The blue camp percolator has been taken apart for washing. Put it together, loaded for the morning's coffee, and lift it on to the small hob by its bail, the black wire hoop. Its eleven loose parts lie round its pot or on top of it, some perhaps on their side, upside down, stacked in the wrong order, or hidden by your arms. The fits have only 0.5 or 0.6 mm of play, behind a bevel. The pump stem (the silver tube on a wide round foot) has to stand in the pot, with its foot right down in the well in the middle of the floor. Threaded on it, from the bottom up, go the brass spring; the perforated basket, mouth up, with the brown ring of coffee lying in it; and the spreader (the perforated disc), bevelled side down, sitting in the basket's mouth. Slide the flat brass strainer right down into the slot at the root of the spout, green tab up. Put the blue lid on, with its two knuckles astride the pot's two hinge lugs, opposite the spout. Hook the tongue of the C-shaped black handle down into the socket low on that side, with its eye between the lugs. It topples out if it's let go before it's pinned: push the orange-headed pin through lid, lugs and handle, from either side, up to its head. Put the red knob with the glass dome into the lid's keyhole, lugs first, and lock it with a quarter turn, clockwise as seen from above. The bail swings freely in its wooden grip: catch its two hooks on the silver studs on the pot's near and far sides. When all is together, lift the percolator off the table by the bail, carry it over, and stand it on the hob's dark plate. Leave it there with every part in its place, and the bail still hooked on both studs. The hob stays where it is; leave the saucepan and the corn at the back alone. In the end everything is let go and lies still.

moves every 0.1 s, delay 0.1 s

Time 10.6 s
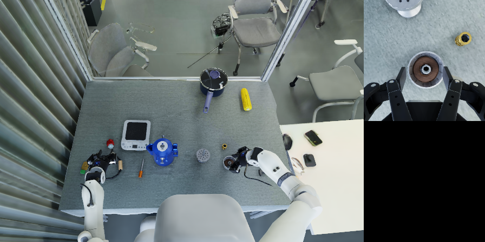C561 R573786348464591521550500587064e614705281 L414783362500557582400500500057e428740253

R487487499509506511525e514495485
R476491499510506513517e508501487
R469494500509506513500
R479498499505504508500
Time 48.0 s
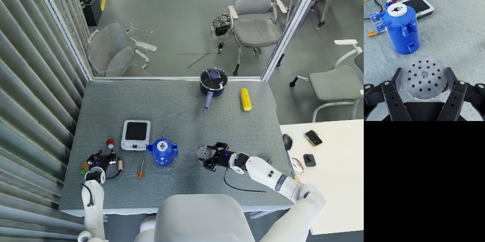C561 R535761352434562542554500584073e614702283 L414783362500557582400500500057e428740253

R501504513500497500500
R501503510501497500500
R500503508
R500504507
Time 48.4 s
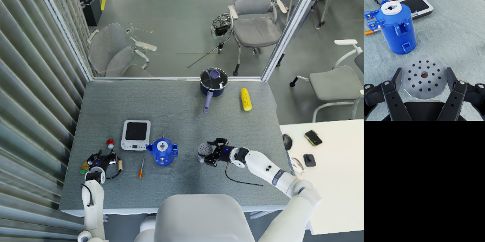C561 R535762357433562540551500586073e611702286 L414783362500557582400500500057e428740253

R500504506500498500500
R499504506
R499504507
R499502504
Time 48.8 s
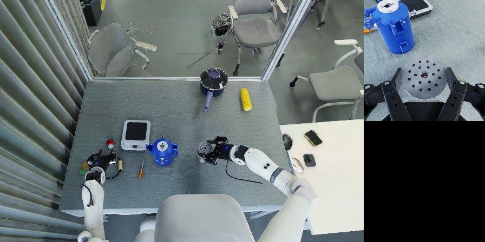C561 R535764359432562539549500587073e610703288 L414783362500557582400500500057e428740253

hold
hold
hold
R500504500
R500507499
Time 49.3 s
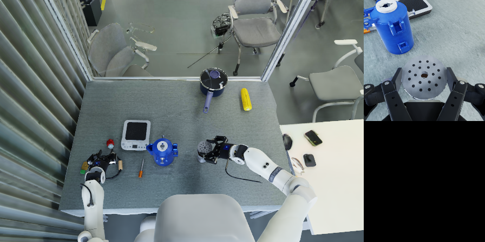C561 R535764360432562539549499587073e609703288 L414783362500557582400500500057e428740253

R500509498
R500510498
R500510499
R500509499
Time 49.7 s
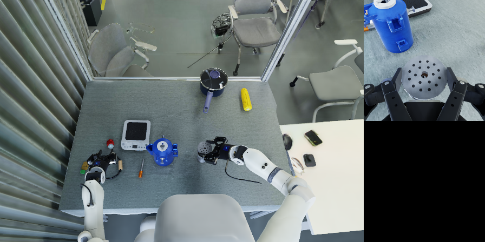C561 R535767360432562539549499587073e608705289 L414783362500557582400500500057e428740253

R500510499
R500511498
R500511498
R500509499
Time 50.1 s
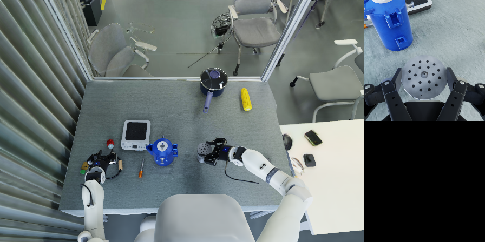C561 R535771359432562539549499587073e606706289 L414783362500557582400500500057e428740253

R500508499
R500509499
R500509498
R500506498
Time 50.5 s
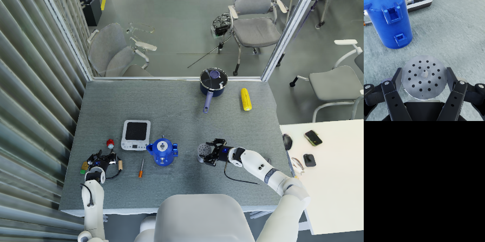C561 R535773359432562539549499587073e605707289 L414783362500557582400500500057e428740253

R500503499
hold
hold
hold
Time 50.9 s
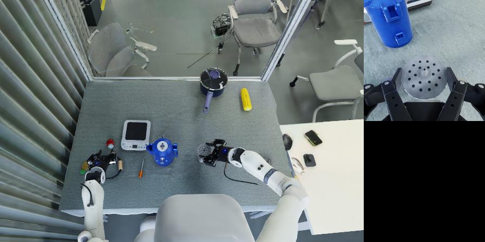C561 R535774359432562539549499587073e605708289 L414783362500557582400500500057e428740253

R500501499499500500514 L496500496501502500500
R500501499499500500509 L493500491501503500500
R500500499500500500506 L483502482501503501481
R501500499 L478503477502503501481
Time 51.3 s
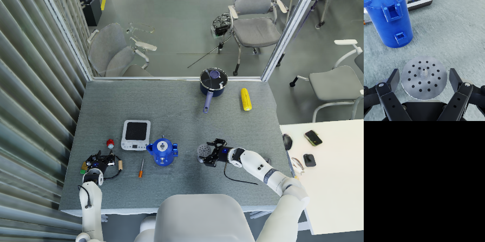C561 R535774359432562539549500587083e606707289 L412783359503556583400500504051e425739250

R509494495 L473504472501503500487
R517487491 L473505471
R519485491 L474504473500502501500
R514485494500500500460 L474505473501502501500
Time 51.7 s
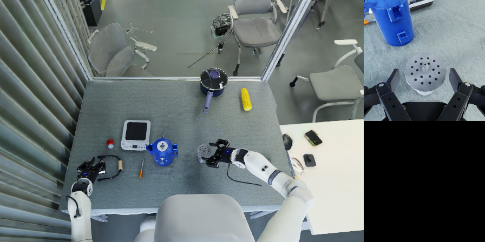C561 R539770356431562538549500587083e610705287 L402784349507554584400500508038e419737242

R509483497500499500460 L472506473501502500500
R507481499500499500460 L471507471500502500500
R505487501500500500477 L481504482
R501496502501500500488 L481505482500501501500
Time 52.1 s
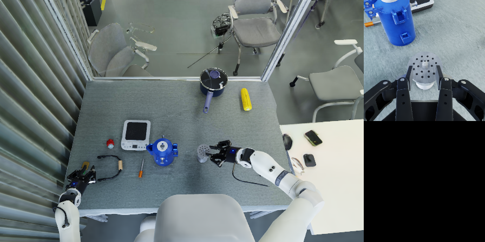C561 R542765355431562538548500588033e613702285 L392786339509553584401500510038e414734236

R496501502 L479505480501502500500
R495502503 L474508477500502500500e479483492
R496502502 L482505485e481485495
R498501501 L485508490499503501500
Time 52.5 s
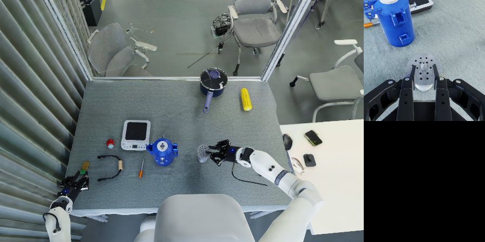C561 R541765356431562538548500588029e613702285 L385787333511551585401500513038e409730235

L487509494500503501500
L487508497501502501500
L490506498501502500500
L493504499e489490510
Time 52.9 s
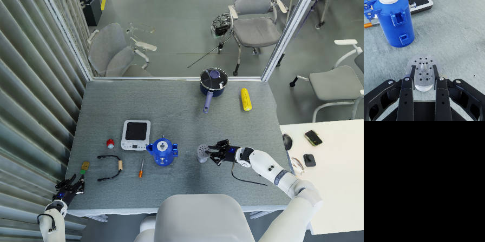C561 R541765356431562538548500588029e613702285 L381791330514551585401500517038e405727238

L496502503e490490509
L498503505
L500503507
L501503507501501500500
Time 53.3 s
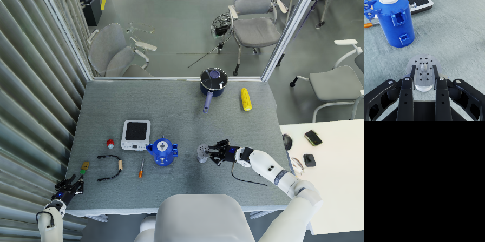C561 R541765356431562538548500588029e613702285 L380792332514551585401500517038e403725241

L502504507
L501502505e496495508
L501500503e495495503
hold
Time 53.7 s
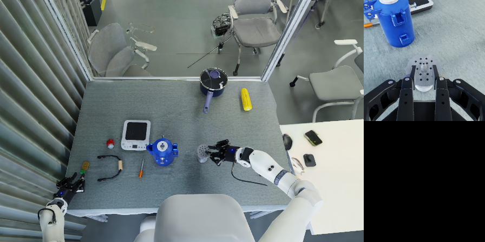C561 R541765356431562538548500588029e613702285 L380793334516550585402500518038e403725244

hold
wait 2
Le490489502
Le482478508
Le480473514
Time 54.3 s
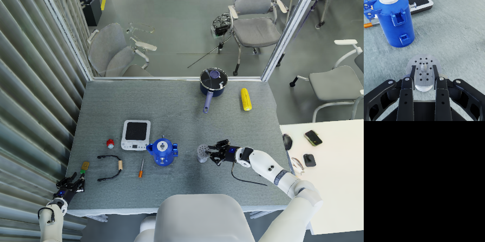C561 R541765356431562538548500588029e613702285 L381793334515549586401501517038e400722246

Le482472519
L490493502501499503500e484470525
L481486505504496504500e485466532
L478486504503496504500e488465538
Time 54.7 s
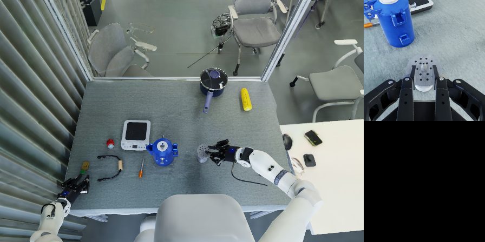C561 R541765356431562538548500588029e613702285 L387796333521551583403504522038e397716252

L474487502503495505500e492465544
L469486500503494506500e496466548
L464485499503493507500e497470541
L459484498503493508500e496473533
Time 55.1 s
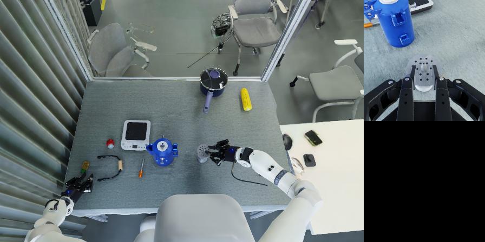C561 R541765356431562538548500588029e613702285 L391797334525551583403508524038e396712259

L456483498503492509500e496476526
L455483499503493510500e496480518
L458483499504493509500
L462484500504493508500
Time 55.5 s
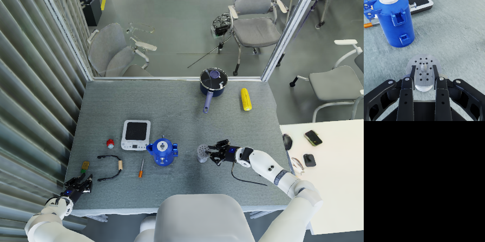C561 R541765356431562538548500588029e613702285 L389796334523552582403506524038e396709265

L465486499504493507500
L466487498503493506500
L466487498503493506500
L466486498504493506500
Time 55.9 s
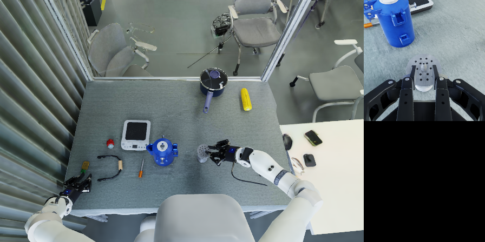C561 R541765356431562538548500588029e613702285 L389796334523552582403506524038e396708266

L466486498504493506500
L477492497502495504500
L487495499501497502500
L493497499
